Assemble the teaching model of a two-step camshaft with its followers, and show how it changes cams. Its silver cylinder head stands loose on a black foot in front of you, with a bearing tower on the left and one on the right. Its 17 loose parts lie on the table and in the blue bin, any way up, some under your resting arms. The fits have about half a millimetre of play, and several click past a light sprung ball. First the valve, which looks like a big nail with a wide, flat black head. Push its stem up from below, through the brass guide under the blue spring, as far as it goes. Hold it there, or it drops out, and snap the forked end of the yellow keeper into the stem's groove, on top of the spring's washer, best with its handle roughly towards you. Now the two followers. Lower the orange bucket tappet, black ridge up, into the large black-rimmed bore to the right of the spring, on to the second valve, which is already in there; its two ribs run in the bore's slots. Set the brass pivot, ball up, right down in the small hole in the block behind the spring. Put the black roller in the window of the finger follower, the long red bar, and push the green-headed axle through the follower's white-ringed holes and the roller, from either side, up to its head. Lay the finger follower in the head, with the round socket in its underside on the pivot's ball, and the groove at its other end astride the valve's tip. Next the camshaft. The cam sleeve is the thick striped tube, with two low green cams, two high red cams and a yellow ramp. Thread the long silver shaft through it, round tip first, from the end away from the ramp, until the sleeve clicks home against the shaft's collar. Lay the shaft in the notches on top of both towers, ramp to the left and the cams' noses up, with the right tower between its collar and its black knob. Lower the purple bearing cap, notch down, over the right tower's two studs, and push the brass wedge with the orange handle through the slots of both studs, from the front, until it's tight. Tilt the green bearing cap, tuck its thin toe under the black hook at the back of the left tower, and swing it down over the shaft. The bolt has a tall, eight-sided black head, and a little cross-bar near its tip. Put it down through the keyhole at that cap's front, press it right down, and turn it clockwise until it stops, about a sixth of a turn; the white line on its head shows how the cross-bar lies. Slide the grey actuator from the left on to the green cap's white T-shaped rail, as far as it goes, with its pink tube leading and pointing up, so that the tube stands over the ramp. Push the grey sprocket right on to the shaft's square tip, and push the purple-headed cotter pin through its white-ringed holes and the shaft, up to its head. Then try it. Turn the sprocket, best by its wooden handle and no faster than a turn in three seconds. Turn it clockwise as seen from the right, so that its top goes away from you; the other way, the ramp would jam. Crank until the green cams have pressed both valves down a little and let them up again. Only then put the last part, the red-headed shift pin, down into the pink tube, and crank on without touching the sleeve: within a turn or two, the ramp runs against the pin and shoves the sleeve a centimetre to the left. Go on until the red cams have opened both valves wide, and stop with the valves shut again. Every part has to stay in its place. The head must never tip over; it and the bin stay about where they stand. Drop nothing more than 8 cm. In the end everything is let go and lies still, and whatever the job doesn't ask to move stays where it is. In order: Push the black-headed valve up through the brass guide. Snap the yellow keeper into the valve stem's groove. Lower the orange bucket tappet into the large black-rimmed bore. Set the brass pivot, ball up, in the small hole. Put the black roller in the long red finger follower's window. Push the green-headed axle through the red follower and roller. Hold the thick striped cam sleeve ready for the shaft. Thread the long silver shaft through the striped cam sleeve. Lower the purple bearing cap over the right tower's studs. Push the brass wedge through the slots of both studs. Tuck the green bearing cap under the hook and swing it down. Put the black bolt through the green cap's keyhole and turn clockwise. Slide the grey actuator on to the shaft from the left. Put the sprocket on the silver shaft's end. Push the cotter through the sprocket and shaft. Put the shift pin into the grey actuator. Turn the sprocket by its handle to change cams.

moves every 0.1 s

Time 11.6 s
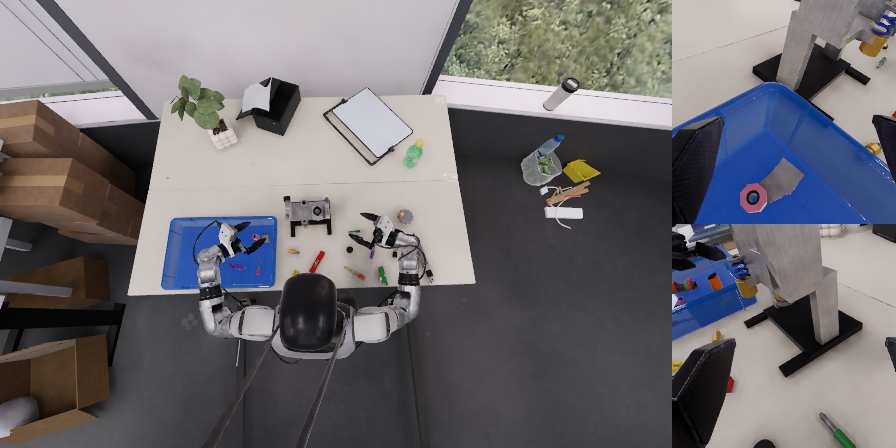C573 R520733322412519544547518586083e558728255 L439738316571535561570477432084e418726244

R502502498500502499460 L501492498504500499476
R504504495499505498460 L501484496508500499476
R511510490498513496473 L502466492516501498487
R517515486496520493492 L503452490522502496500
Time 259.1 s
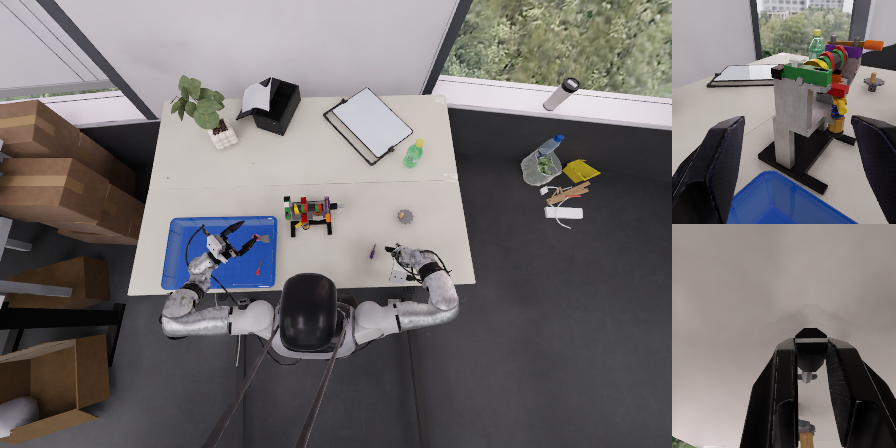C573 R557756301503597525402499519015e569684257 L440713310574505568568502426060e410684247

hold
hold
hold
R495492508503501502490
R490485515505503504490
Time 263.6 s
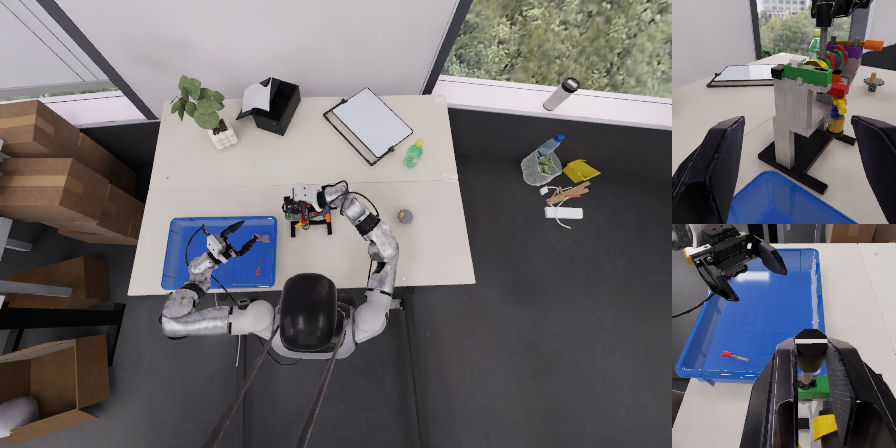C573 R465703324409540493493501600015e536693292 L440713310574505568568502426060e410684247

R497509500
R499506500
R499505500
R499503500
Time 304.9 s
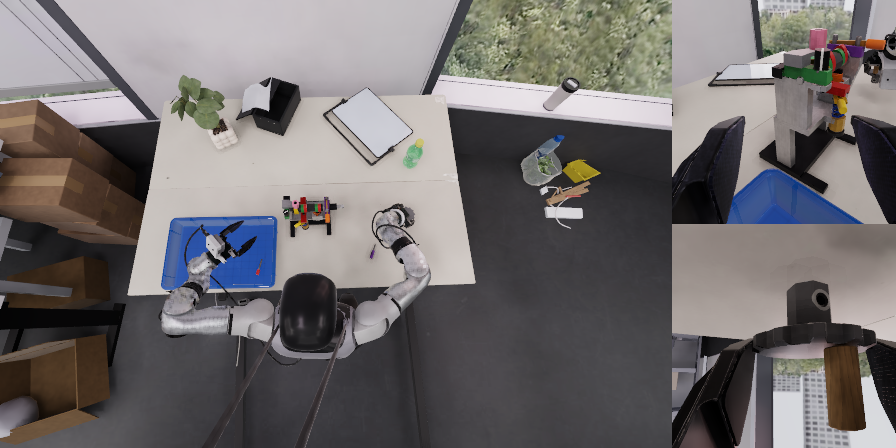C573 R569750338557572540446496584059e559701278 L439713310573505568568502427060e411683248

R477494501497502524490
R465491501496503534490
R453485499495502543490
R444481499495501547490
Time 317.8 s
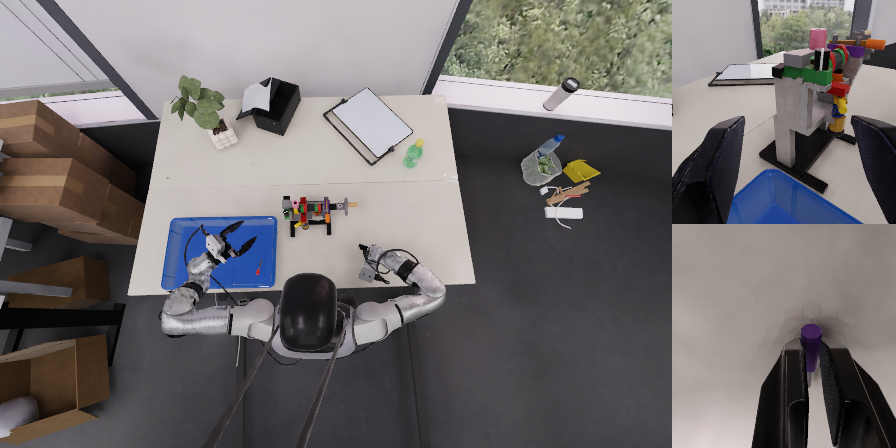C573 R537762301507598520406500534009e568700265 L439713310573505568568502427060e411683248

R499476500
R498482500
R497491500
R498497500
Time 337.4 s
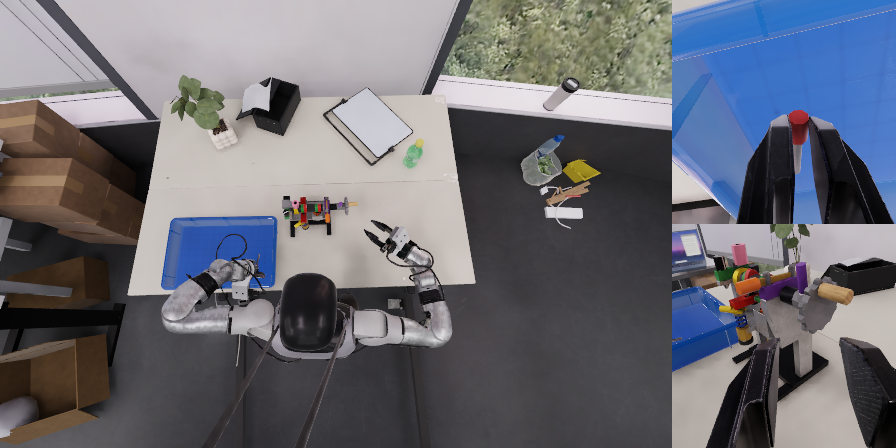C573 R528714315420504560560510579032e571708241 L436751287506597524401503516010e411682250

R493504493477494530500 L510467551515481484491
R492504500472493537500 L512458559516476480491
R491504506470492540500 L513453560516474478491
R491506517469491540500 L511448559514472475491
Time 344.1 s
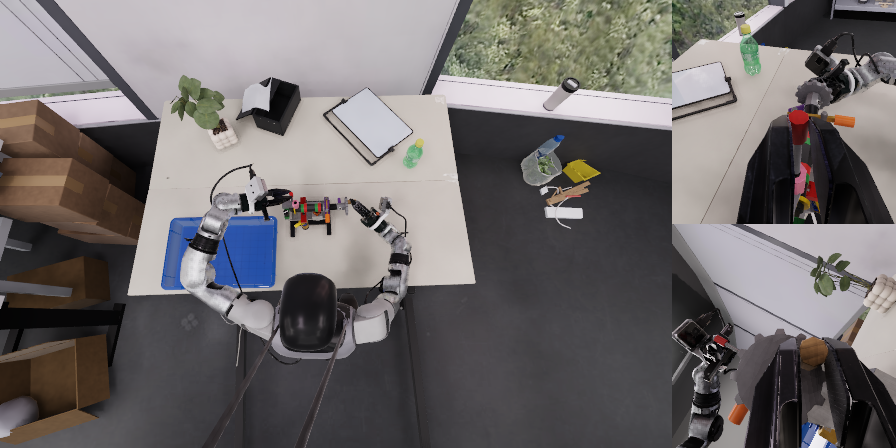C573 R515722339424467556497588548013e550727270 L472689328589531532533502405010e417686272

R500507494
R500505493
R500504493
R500503492
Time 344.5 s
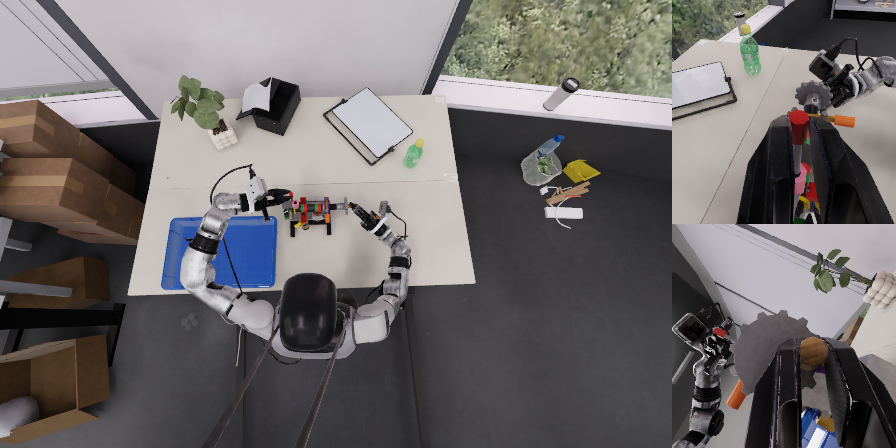C573 R516724336424467556497588548013e550728268 L472689328589531532533502405010e417686272

R500502492
R500500492
R500499492
R500498492
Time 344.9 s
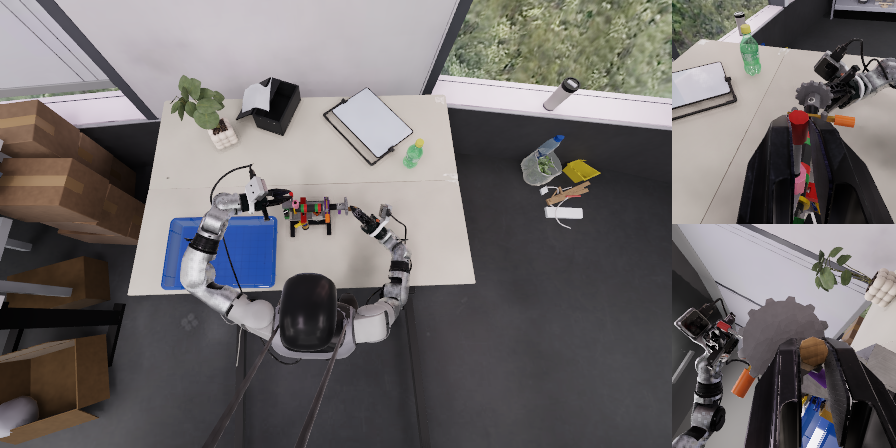C573 R516724333424467556497588548013e551730265 L472689328589531532533502405010e417686272

R500497491
R500496492
R500495493
R500494494
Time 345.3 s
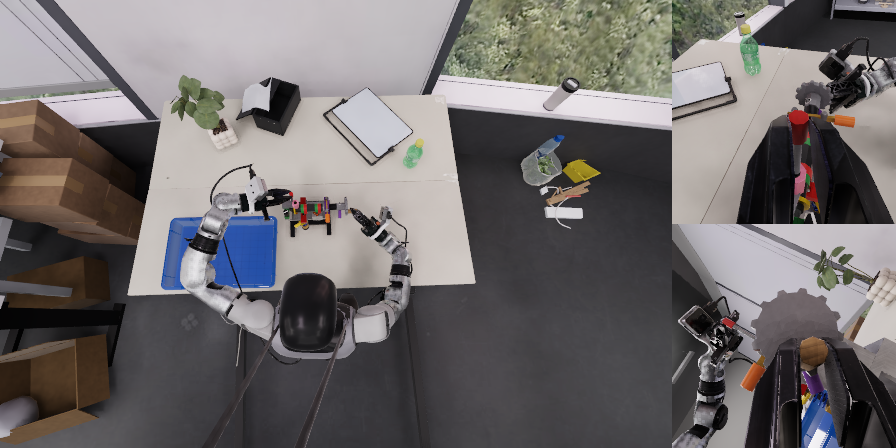C573 R516723331424467556497588548013e551731262 L472689328589531532533502405010e417686272

R500492494
R500491495
R500490496
R500493497
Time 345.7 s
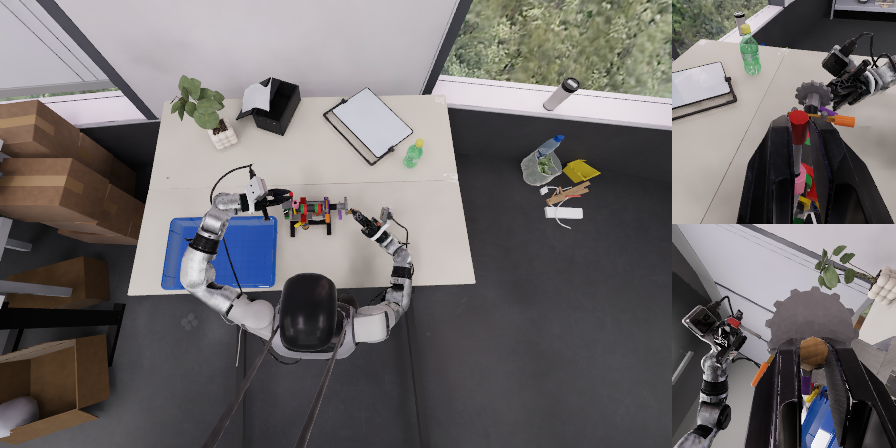C573 R516721330424467556498588548013e552731260 L472689328589531532533502405010e417686272

R499495498
R499497499
R499498499
R500498499
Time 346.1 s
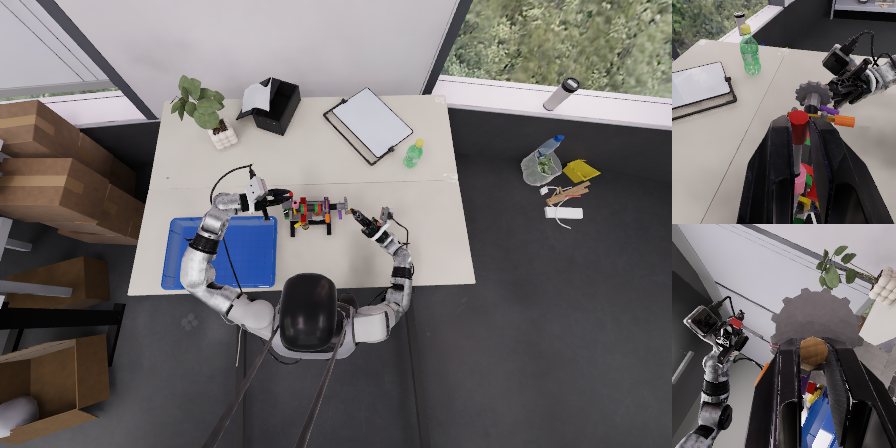C573 R516720330424467556497588548013e552731260 L472689328589531532533502405010e417686272

R500498499
R500498499
hold
hold
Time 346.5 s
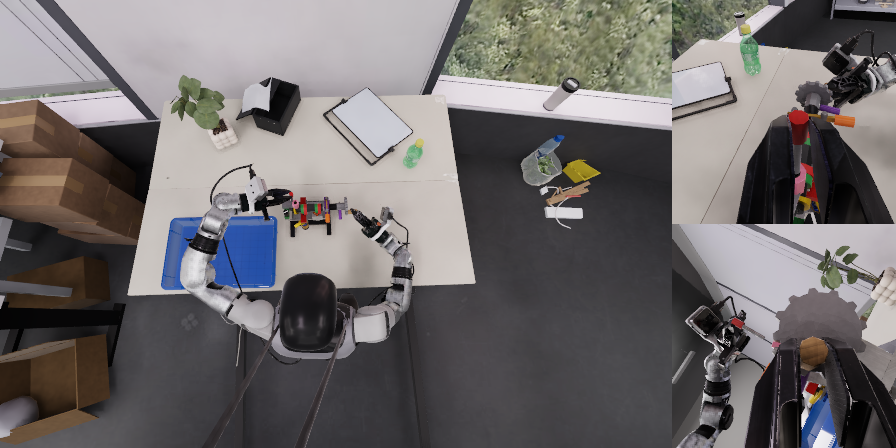C573 R516720330424467556497588548013e552731260 L472689328589531532533502405010e417686272

hold
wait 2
L501502501
L502504501
L503506502499500499491
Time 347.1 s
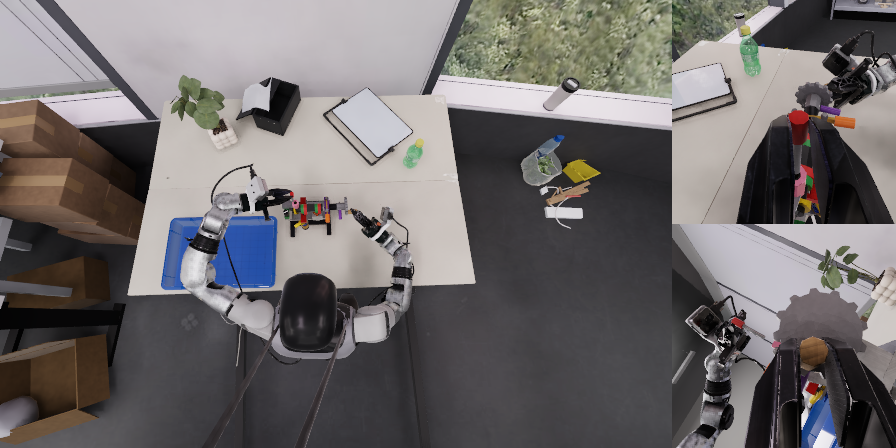C573 R516720330424467556497588548013e552731260 L473689328590531532532503405010e417686272

L504509502
L503509502
L501509501
L500507500
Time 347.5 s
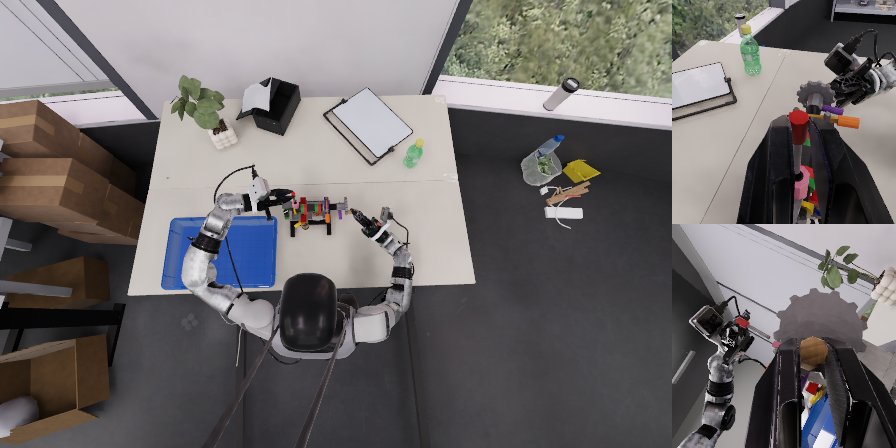C573 R516720330424467556497588548013e552731260 L474691329590530532533502406010e417687272

L500506500
L500504500
L499503501
L499503500
L499503500
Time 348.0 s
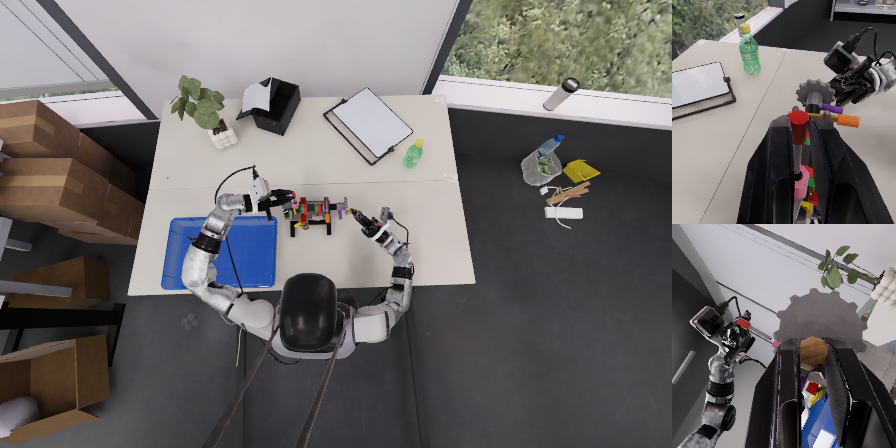C573 R516720330424467556497588548013e552731260 L474692329590531532533502405010e417687272

L500503500
L499502500
hold
hold
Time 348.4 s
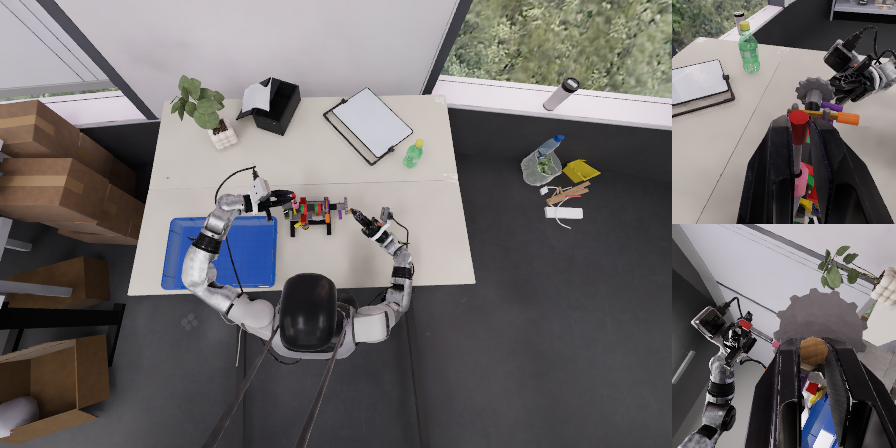C573 R516720330424467556497588548013e552731260 L474692329590531532533501406010e417687272

hold
hold
hold
L501500500
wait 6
L500501500
hold
L500502500
L500503500
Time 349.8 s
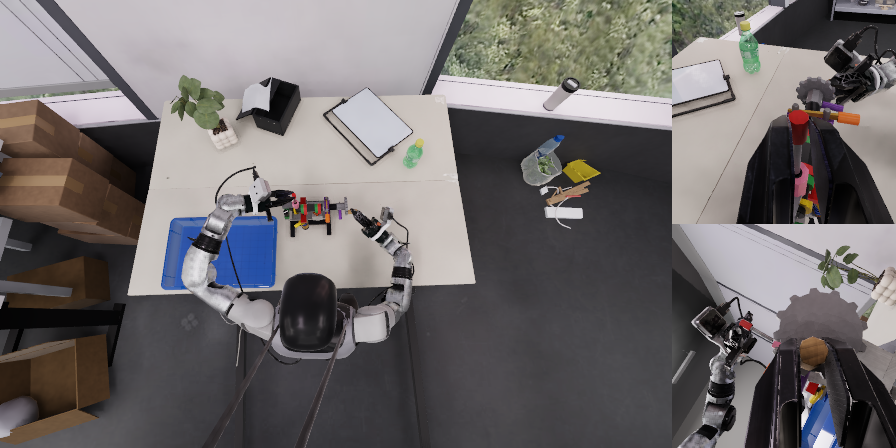C573 R516720330424467556497588548013e552731260 L474693329590531532533501406010e417688272

L500503500
L500503500
L500503501
L500504501
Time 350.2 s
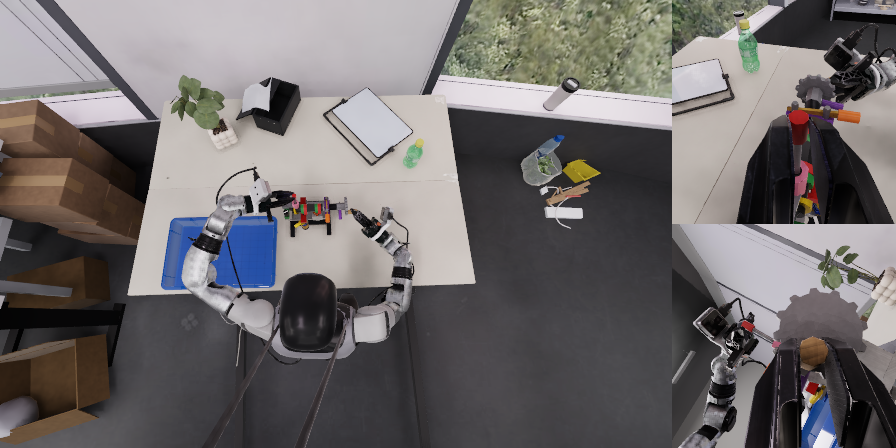C573 R516720330424467556497588548013e552731260 L474693329590531531533501406010e417688272

L499503501
L499502500
hold
hold
L499506500
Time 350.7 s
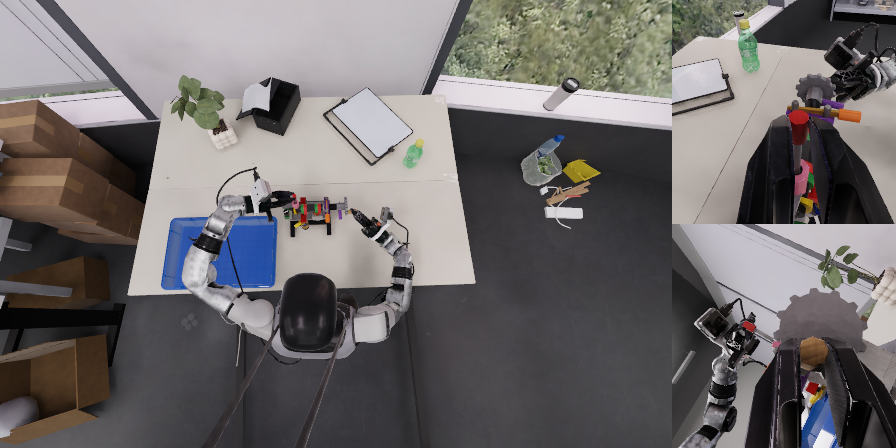C573 R516720330424467556497588548013e552731260 L474694329590530531533501406010e417688272

L499510500
L499513500
L499513500
L499514500
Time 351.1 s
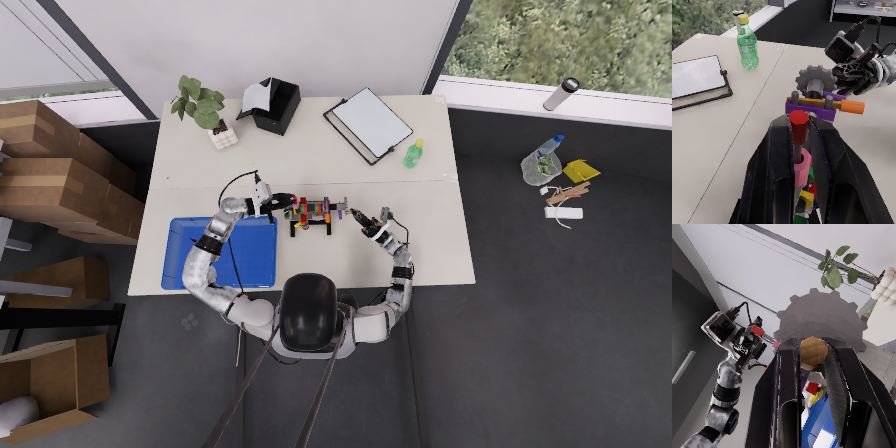C573 R516720330424467556497588548013e552731260 L474698329590529532533500406010e417690272

L499514500
L499514500
L499515500498499502491
L499516500497499503491
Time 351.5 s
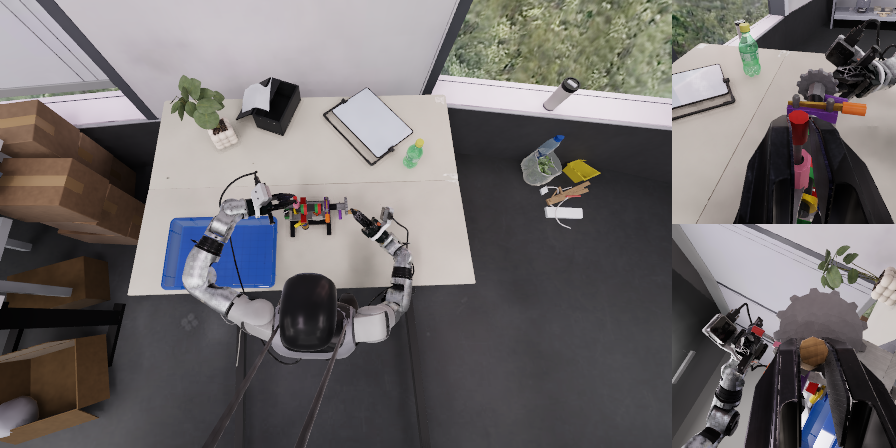C573 R516720330424467556497588548013e552731260 L474698329591526532533503406010e416691271

L499517500497499503491
L498516500496499503491
L499504500
L499503500
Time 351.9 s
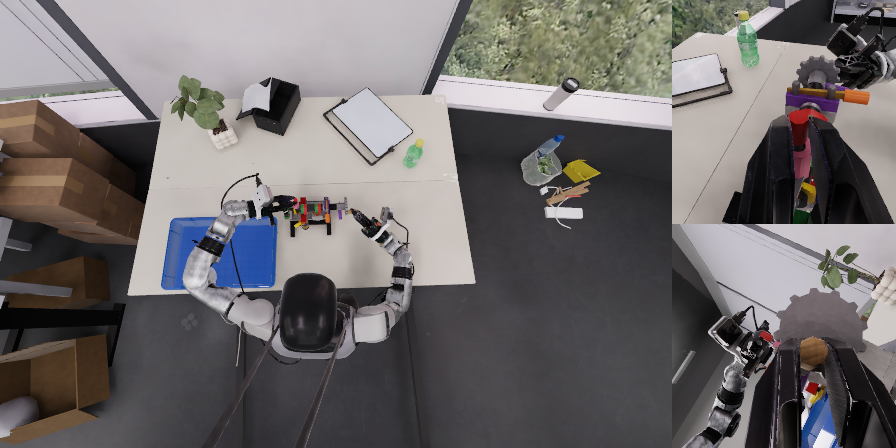C573 R516720330424467556497588548013e552731260 L474702329590529532533501406010e416691271

L499503500
L499503500
L499503500
L499502500
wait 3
L500500500
L501498500
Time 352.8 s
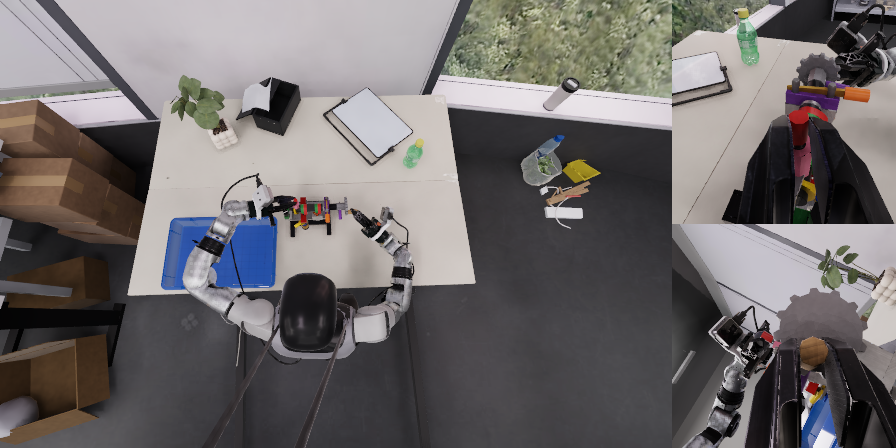C573 R516720330424467556497588548013e552731260 L474702329590530532533501406010e416691271

L501498500500500500519
L501498500500500500519
L501497501501500499514
L501496501
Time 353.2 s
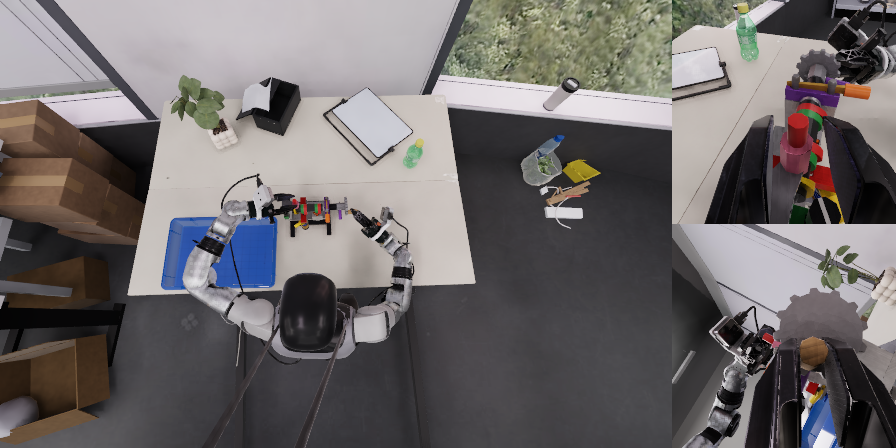C573 R516720330424467556497588548013e552731260 L474703329590531532534499406027e416691271

L501496501
L502495500
L501496500
L501497500
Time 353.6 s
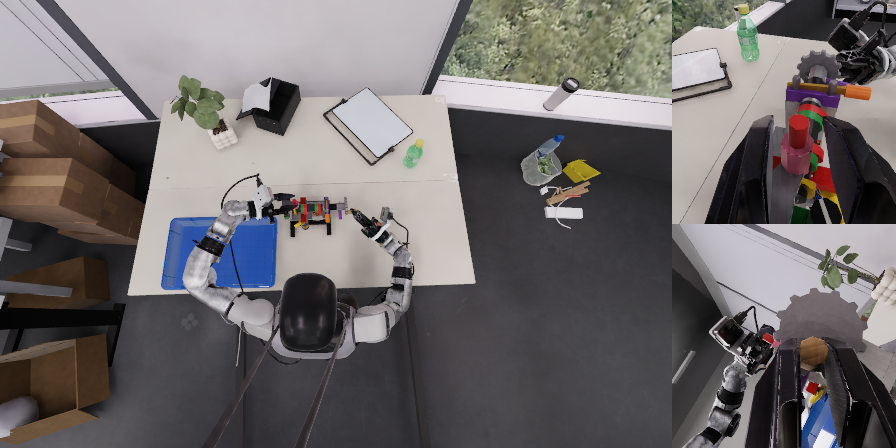C573 R516720330424467556497588548013e552731260 L474703329590531532534500406027e416691271

L501497500
L501498500
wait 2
R500497500 L497497499
R500494500 L493497498
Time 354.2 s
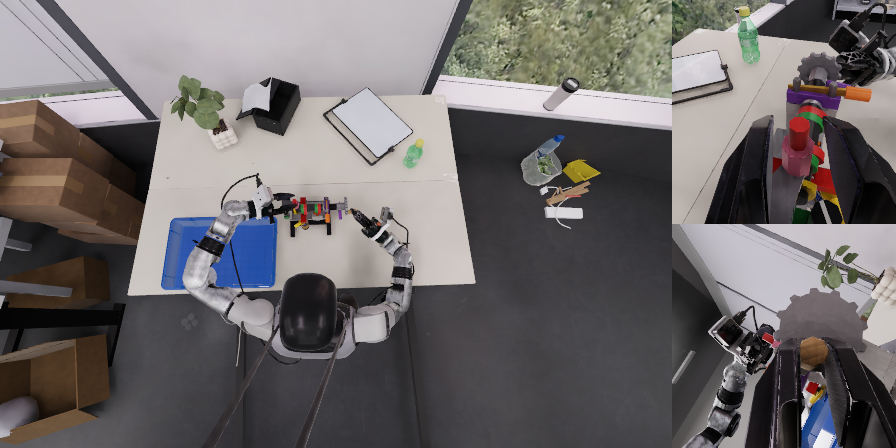C573 R516719330424467556497588548013e552731260 L473702329590530532534501406027e416691271

R500492501 L486495495
R499490502 L482493493
R499490503 L479493491499500500533
R499489505 L478493491499501499533
